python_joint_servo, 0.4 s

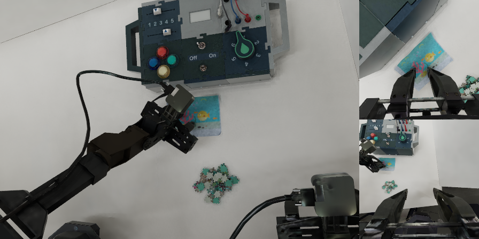R joints 14 -49 57 -6 51 9, 212 -258 247, 50 7 -86, 13 -99 -1, 68. L joints -35 28 27 -7 16 10, 349 42 16, 24 -22 -95, -64 -77 1, 30. Camera 292 -200 859, 7 29 -95, 2 -96 -29
right.servo_j([0.237, -0.853, 1.001, -0.098, 0.889, 0.155])
right.gripper.move(0.068)
left.servo_j([-0.607, 0.484, 0.477, -0.127, 0.272, 0.181])
left.gripper.move(0.030)

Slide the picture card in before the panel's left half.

left.servo_j([-0.551, 0.471, 0.510, -0.186, 0.255, 0.272])
